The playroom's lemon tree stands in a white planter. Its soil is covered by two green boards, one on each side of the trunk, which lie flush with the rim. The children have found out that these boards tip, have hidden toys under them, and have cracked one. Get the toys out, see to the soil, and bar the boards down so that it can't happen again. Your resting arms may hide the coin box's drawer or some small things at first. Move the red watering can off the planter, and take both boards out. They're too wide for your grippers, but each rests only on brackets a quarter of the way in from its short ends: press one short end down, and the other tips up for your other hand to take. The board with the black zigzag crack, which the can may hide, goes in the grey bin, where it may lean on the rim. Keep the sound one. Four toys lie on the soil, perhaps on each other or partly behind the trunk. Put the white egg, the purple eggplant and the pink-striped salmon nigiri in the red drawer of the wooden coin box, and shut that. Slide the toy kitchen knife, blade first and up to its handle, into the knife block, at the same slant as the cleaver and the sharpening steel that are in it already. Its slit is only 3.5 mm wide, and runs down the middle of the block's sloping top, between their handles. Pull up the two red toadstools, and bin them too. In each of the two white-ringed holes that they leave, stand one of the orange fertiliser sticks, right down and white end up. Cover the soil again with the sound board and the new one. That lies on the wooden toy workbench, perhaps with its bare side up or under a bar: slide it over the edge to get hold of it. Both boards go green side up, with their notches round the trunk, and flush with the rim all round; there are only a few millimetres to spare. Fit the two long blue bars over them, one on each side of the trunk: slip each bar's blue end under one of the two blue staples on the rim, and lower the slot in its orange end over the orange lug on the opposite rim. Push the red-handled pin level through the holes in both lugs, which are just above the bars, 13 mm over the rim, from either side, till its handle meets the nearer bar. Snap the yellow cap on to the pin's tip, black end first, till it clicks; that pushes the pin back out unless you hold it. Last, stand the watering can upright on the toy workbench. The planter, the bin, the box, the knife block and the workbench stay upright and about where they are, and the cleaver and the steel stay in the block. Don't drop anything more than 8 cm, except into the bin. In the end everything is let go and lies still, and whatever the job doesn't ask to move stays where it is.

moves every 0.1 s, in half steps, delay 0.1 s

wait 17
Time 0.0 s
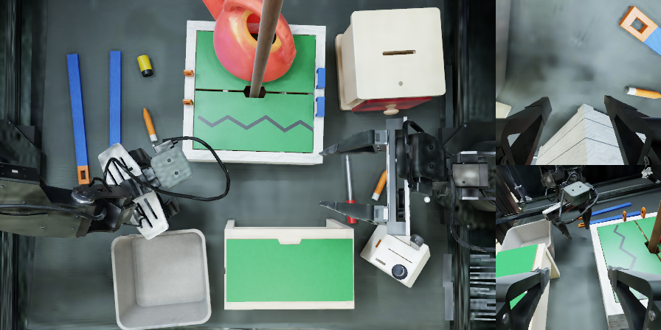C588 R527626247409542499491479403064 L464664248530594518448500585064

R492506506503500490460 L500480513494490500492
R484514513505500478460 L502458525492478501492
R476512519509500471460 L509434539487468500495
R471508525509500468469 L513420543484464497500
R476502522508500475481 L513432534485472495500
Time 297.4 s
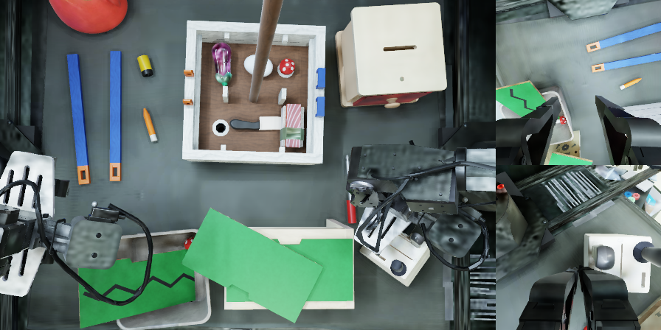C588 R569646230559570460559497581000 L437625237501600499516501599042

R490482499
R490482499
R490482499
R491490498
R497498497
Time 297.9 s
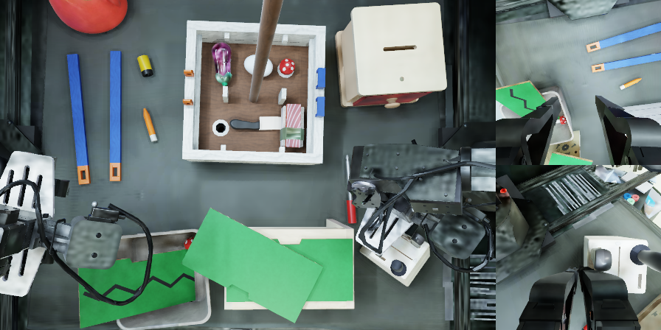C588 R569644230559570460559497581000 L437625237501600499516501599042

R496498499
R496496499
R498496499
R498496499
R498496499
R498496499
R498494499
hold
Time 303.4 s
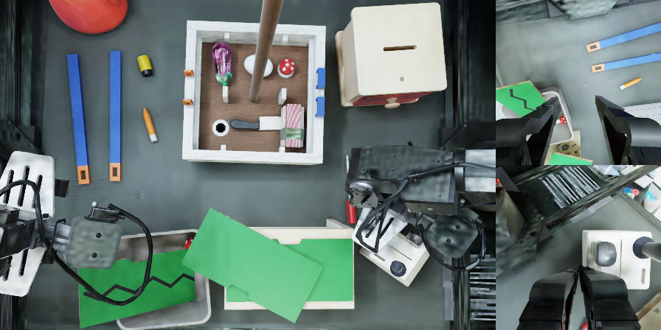C588 R569647229558571460559497580000 L437625237501600499516501599042

R500488513500500500540
R498474524500500500540
R499456541500502500539
R493442554500502503520
R492436559509506502507
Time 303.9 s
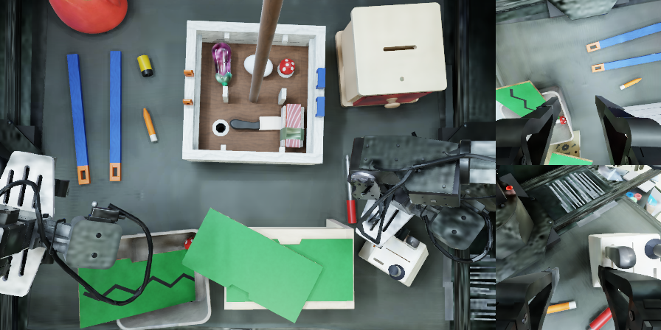C588 R570643234560569460559497581046 L437625237501600499516501599042

R495436559516510500500
R496454541527518497500
R498472527533526492500
R497484516536528492500
R497488513536526494500
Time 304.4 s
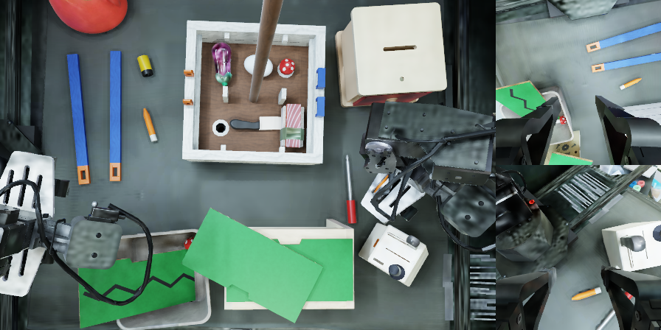C588 R570635242559572463568481571050 L437625237501600499516501599042

R497488510538526496500
R497488510538526496500
R495486509537526497500
R494486510535528499500
R494486510535528499500
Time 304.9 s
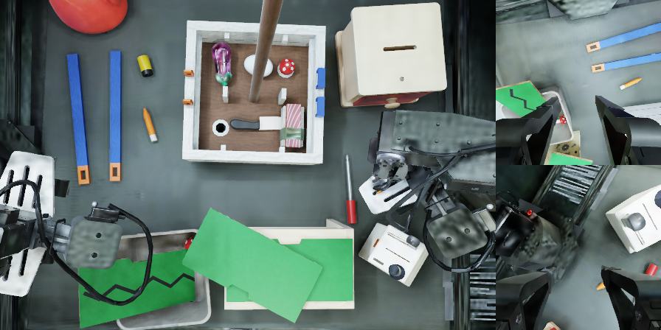C588 R571633244558577472578458546050 L437625237501600499516501599042

R494486510535528499500
R495486509536528502500
R495486509536528502500
R492486509534528503500
R492486509534528503500
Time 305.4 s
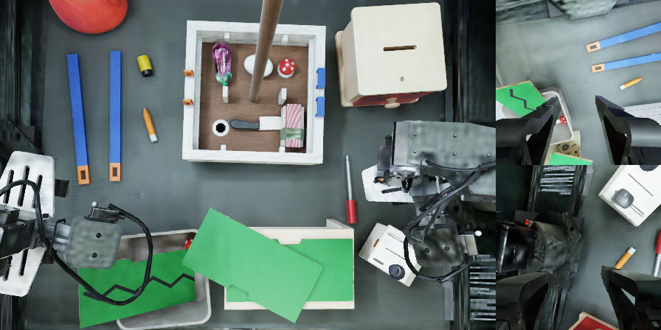C588 R572631245555581480583446514050 L437625237501600499516501599042

R492484509534530503500
R492484509533530505500
R492484509533530505500
R492484506533532507500
R491484508533532507500
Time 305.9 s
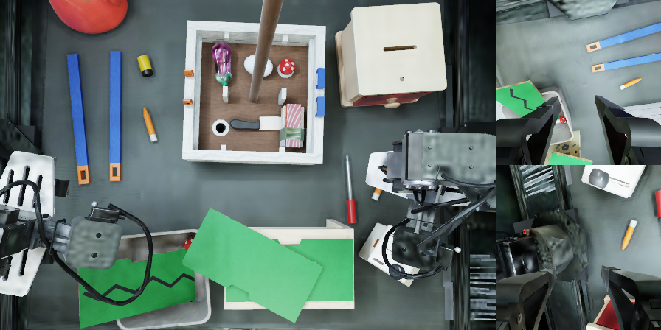C588 R573630246553584488581446479050 L437625237501600499516501599042

R491484508532532509500
R491484508532532509500
R489484507531532510500
R489482507531532510500
R489482507529532512500
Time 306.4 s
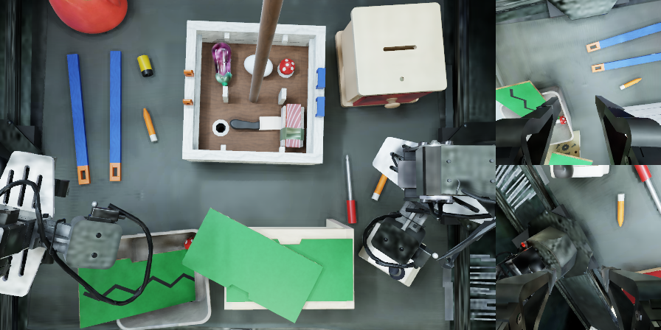C588 R573628247549587496572457446050 L437625237501600499516501599042

R489482507531532513500
R489484507530534515500
R488484505530534515500
R488482508527534515500
R488482508527534515500
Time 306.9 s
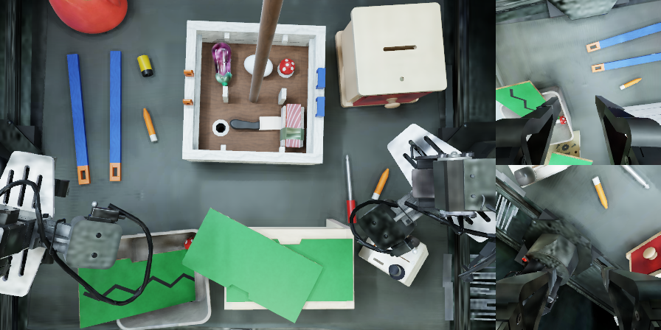C588 R572626248544590503555476420050 L437625237501600499516501599042

R486482507528534516500
R488482505527534518500
R488482505527534518500
R486482507526536519500
R486482507526536519500
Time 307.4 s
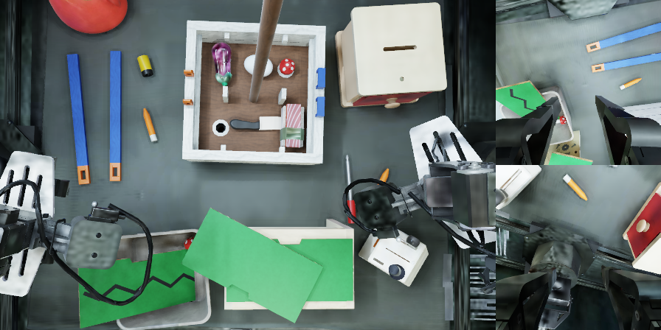C588 R572625249539591510531498405050 L437625237501600499516501599042

R485480508524536521500
R485480505524534521500
R484480507523536522500
R485480505523536522500
R484480507522536524500
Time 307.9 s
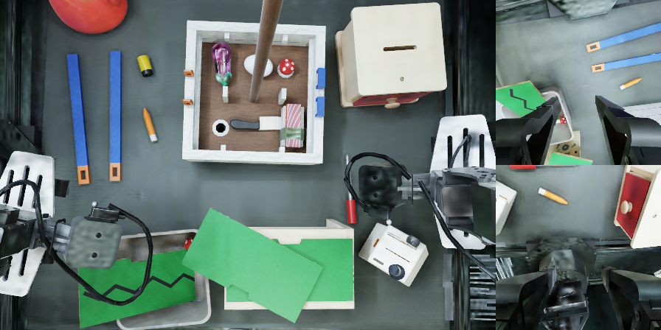C588 R571623250533593517502517402050 L437625237501600499516501599042

R485480508522536524500
R484480507520536525500
R484480507520538525500
R482480508520538525500
R482480508519538527500
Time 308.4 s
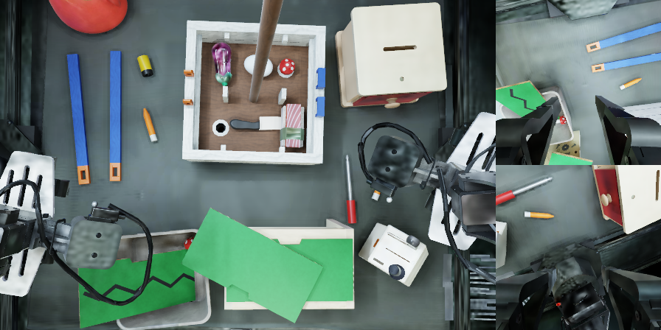C588 R570621251527594523470531410050 L437625237501600499516501599042

R480484512518536526500
R480488514516536527500
R479498519518538528500
R479506521518538528500
R482518527518538526500
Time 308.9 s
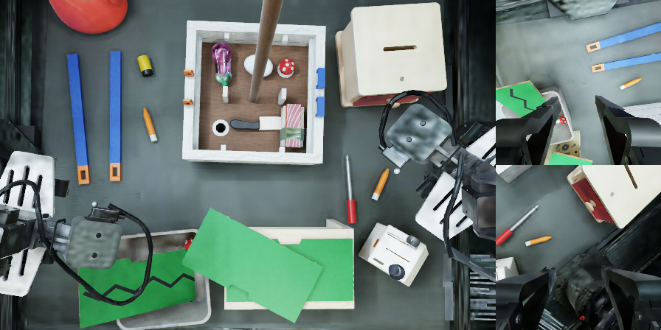C588 R567620254518594528440533427050 L437625237501600499516501599042

R483526533518538526500
R482536540518538526500
R481544544516538527500
R482554548516538527500
R484560552516538527500
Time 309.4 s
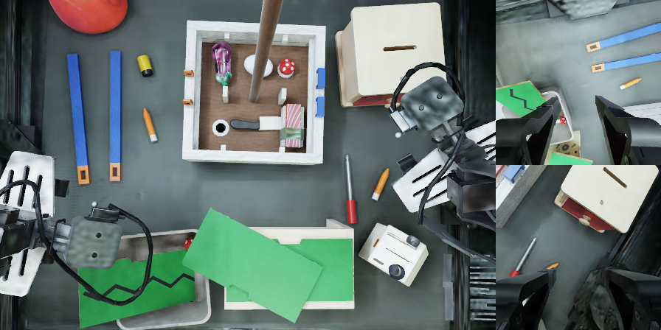C588 R564628260510593534417527451050 L437625237501600499516501599042

R489542541511524518500
R493544539510522519500
R495554543510528522500
R496546539510524519500
R498542536508522518500
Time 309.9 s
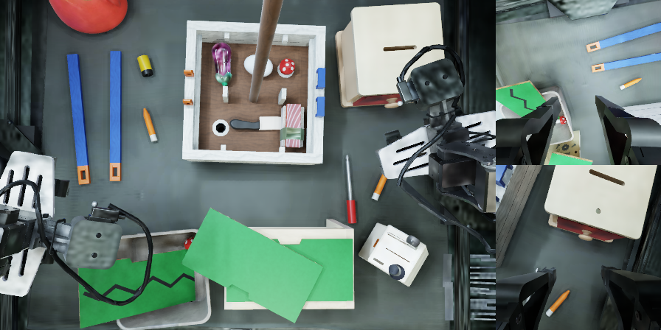C588 R563640268504592539405516472050 L437625237501600499516501599042

R503542534507520516500
R502540531505520515500
R502534528505516512500
R500520518503510508500
R500516516505508507500
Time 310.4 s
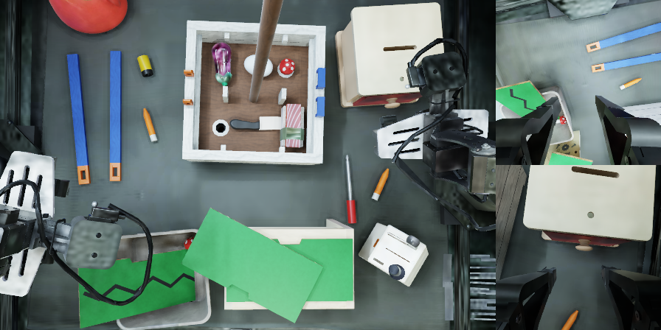C588 R564649273500591541401507485050 L437625237501600499516501599042

R501514517505508507500
R501514517503508508500
R503514515502508507500
R501514514502508507500
R501512514505508507500
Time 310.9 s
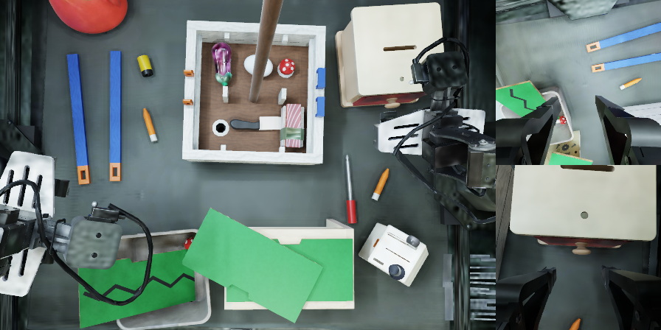C588 R565652275499591541400503491050 L437625237501600499516501599042

R501512514505508507500
R500508513503504505500
R498504509
R496498507
R496498507
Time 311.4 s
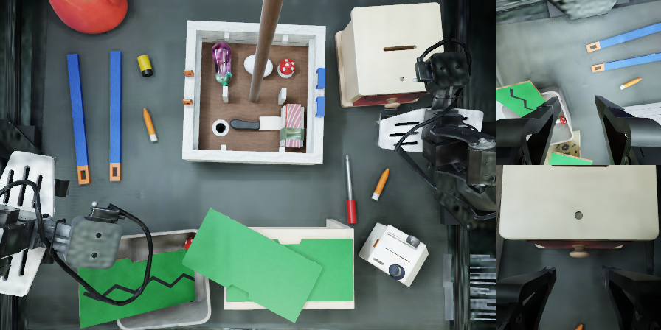C588 R566655276497591542400500494050 L437625237501600499516501599042

R496498507
R496498507
R496496507
R496498507
R498498506
R498498506
R498498506
R498498506
R498498506
R498498506
R497498503
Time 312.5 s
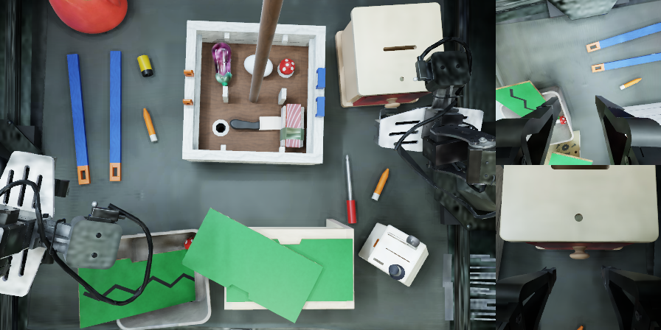C588 R566654276497591542400499494050 L437625237501600499516501599042

hold
R497498503
R497498503
hold
hold
R497498503
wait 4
R495506506
R490512512
R491514516
